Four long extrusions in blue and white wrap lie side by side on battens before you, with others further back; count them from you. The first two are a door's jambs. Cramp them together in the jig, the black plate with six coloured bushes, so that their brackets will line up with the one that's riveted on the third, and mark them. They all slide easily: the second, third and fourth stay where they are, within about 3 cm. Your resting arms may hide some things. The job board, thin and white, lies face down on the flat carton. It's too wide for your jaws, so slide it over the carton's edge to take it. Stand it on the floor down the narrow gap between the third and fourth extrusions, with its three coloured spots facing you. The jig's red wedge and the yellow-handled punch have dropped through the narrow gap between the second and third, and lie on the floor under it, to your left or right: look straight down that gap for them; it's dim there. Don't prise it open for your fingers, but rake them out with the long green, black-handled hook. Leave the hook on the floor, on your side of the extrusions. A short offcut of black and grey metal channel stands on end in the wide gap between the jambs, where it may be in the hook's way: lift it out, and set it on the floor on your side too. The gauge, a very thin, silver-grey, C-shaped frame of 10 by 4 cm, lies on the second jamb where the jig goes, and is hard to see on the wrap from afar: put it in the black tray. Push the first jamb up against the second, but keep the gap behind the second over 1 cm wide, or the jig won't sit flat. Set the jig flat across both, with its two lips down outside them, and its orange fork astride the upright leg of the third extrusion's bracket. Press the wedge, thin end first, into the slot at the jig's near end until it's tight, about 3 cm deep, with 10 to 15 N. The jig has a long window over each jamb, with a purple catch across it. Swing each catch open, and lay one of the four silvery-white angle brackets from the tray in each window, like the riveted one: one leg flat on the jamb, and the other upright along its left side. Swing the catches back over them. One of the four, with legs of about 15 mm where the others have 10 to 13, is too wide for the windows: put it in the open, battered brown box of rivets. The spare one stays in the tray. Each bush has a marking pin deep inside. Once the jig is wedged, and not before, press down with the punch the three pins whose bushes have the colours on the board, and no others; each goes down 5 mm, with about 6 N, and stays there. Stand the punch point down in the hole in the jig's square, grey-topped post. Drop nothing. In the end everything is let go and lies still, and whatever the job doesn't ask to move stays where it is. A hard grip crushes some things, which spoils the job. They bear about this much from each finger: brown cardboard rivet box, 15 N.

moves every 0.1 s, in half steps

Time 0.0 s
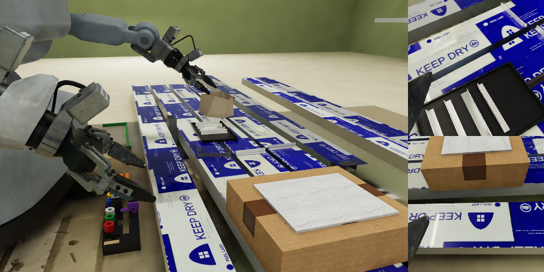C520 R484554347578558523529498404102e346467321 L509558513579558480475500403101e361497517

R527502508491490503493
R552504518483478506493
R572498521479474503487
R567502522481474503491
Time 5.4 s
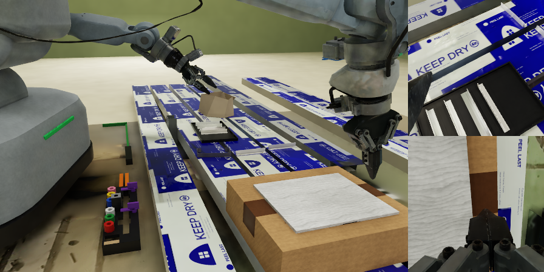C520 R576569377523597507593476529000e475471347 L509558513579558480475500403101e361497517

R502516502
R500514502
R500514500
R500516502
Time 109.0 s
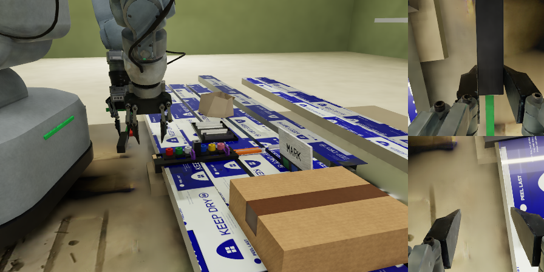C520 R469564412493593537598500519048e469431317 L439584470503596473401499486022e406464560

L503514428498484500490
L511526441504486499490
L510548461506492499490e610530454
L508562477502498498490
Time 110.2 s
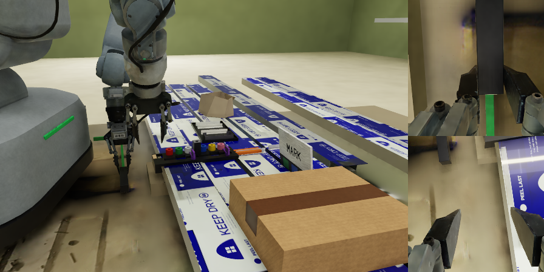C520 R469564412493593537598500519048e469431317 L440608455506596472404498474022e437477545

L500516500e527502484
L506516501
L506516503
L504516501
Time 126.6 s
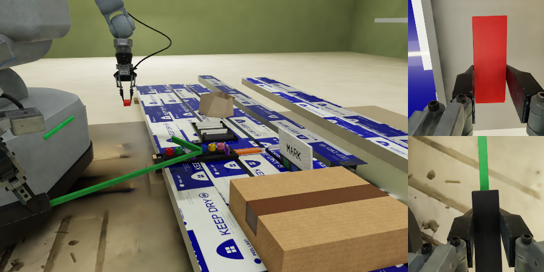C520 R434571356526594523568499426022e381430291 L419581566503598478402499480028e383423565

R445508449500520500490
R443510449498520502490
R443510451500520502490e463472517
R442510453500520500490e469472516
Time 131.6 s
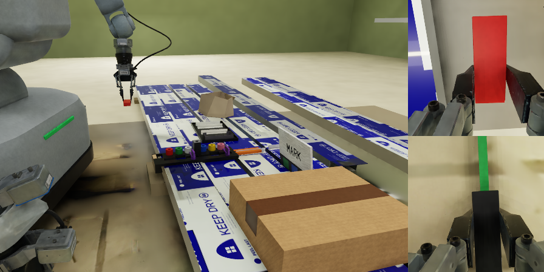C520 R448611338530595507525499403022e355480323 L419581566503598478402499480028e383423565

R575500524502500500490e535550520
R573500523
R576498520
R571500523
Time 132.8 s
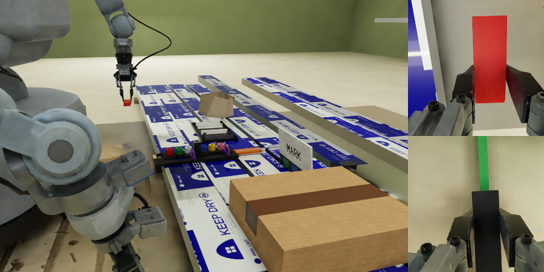C520 R474611350525596514549500413022e379491318 L419581566503598478402499480028e383423565

R430500483497496504490
R428500479e440480509
R432500480e434484520
R432500482
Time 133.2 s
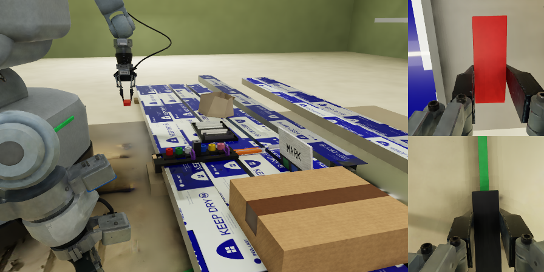C520 R460611346524596513550499414022e368487319 L419581566503598478402499480028e383423565

R432498482
R434498480500498502490
R435498478e447476518
R435498478e443480526
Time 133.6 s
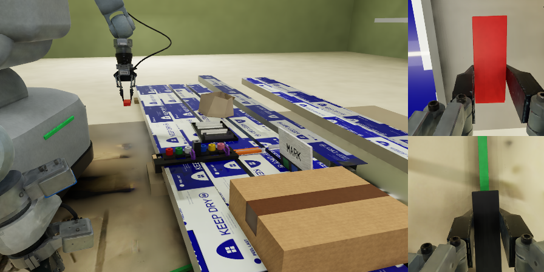C520 R447611342523597513551499414022e359481320 L419581566503598478402499480028e383423565

R430500483
R432498480
R434498480498500502490
R432498480
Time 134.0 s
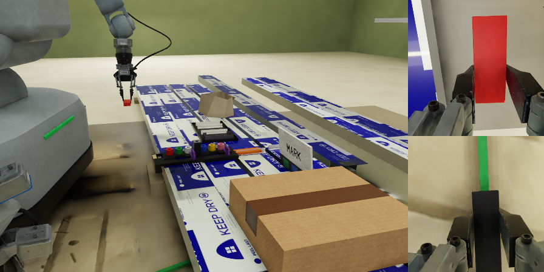C520 R435611339522597513551500414022e352475321 L419581566503598478402499480028e383423565

R432500480e462470512
R430500479e463470515
R430500479500500502490
R431500477
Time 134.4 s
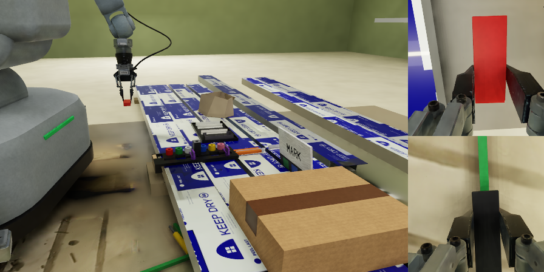C520 R421611335522597513551500414022e344468323 L419581566503598478402499480028e383423565

R431500477
R429502477
R427502477497498504490
R429502477
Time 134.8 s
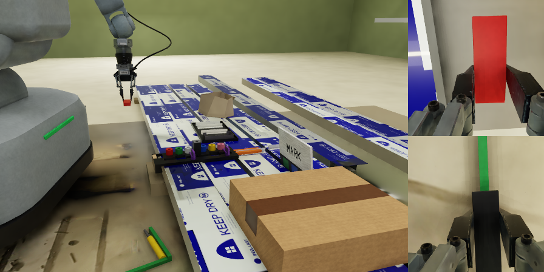C520 R408611331521597512552500415022e340461324 L419581566503598478402499480028e383423565

R460470484500500500490
R487440490
R512422498503500496490
R516422500503498494490
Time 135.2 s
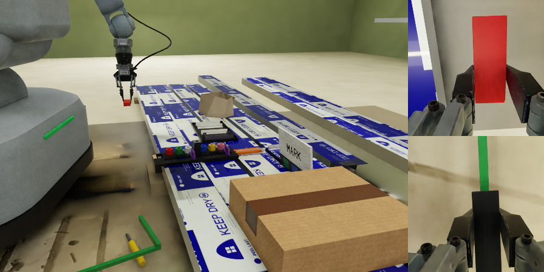C520 R405600329522597513552500414022e337452323 L419581566503598478402499480028e383423565

R508454501
R504482503
R504496503
hold
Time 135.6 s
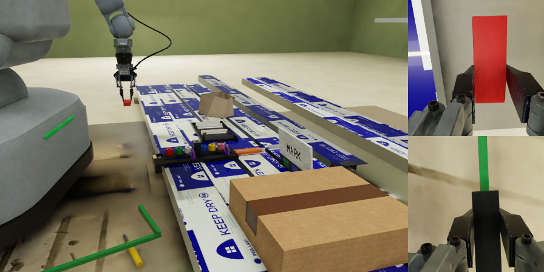C520 R405596329523597513552499415022e336447322 L419581566503598478402499480028e383423565

hold
hold
hold
hold
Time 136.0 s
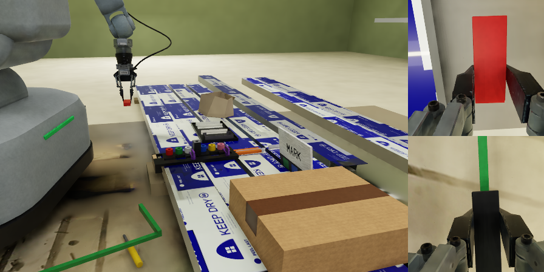C520 R406596329523596513552500415022e336448322 L419581566503598478402499480028e383423565

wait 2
R502508474
R504514446
R504520424
R502520423
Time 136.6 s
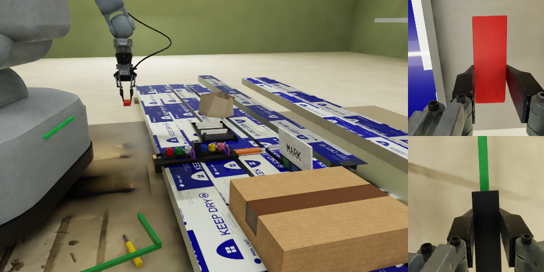C520 R407598321523596514553500415022e339449320 L419581566503598478402499480028e383423565

R501520425
R503520426
R502526432
R501528441
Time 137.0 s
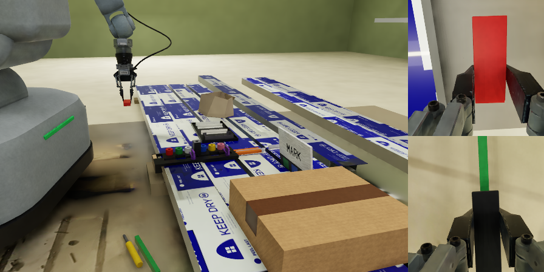C520 R408602307523596514553499415022e343453316 L419581566503598478402499480028e383423565

R498524457
R496526473
R498528484
R498526488
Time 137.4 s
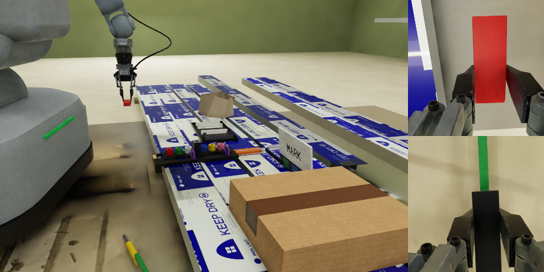C520 R409607302523596514552500415022e346457315 L419581566503598478402499480028e383423565

R498518490
R495516493
R497516495
R497516495
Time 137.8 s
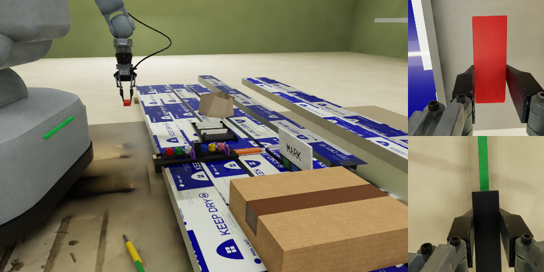C520 R409609300523596514552499415022e348460315 L419581566503598478402499480028e383423565

R497516495
R497518495
R496514497
R496508499
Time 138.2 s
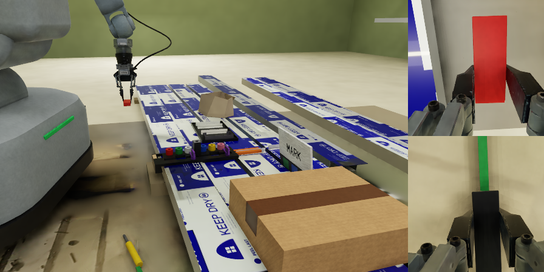C520 R409612299523596513552499415022e349462315 L419581566503598478402499480028e383423565

R494504501
R494504501
R494504501
R496502501
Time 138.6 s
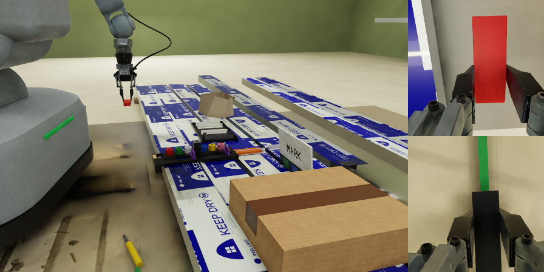C520 R408612299523596513552499415022e349462315 L419581566503598478402499480028e383423565

hold
hold
R500500502500500502527
R500500502500500502527
